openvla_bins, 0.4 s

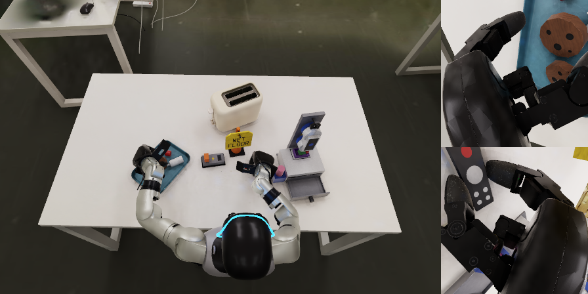R 136 92 1135, -25 49 84, 7 -85 52, 26, tips 5 68 131, 3 103 127, -40 45 61. L -257 39 1091, 46 10 88, 68 60 -42, 76, tips -8 -40 132, -10 -129 135, -41 -42 56. Camera 1046, 0 -50 -87

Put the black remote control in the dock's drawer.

143 109 78 134 125 109 0 128 128 128 128 128 128 128 128 128 128 128 128 128 128 128 218 128 128 128 128 128 128 128 128 128
